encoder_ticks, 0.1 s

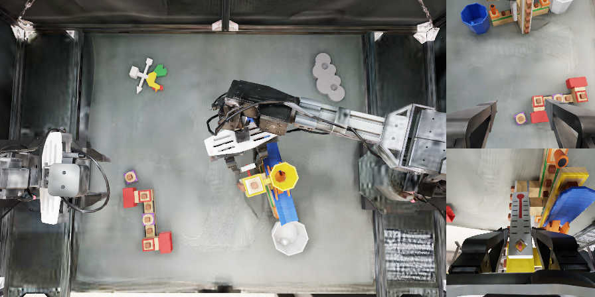R joints -16 23 -14 26 97 56, 17 -49 174, -50 -14 -85, 28 -96 -1, 32. L joints -5 -48 39 4 64 -6, -6 237 270, 0 -57 -82, -100 0 0, 55. Camera -8 10 864, 10 -1 -100, 1 -100 1
1863,2313,1886,2345,3148,2691,32,1991,1504,2487,2092,2774,1976,55

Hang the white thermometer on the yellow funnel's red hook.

1873,2305,1907,2350,3133,2692,18,1991,1504,2487,2092,2774,1976,56
